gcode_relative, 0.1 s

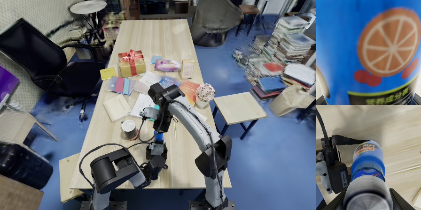R 307 -18 226, 3 16 -99, 96 -27 -1, 41. L 302 -8 66, 95 -17 -25, -17 -98 1, 62. Camera -83 -16 877, 63 1 -78, 0 -100 -2

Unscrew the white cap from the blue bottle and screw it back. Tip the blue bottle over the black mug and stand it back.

T1 G91 G1 X-0.6 Y-0.4 Z0.1 A0.0 B0.0 C0.0 S0.0
T2 G91 G1 X0.4 Y-0.2 Z0.1 A0.0 B0.0 C0.0 S21.7
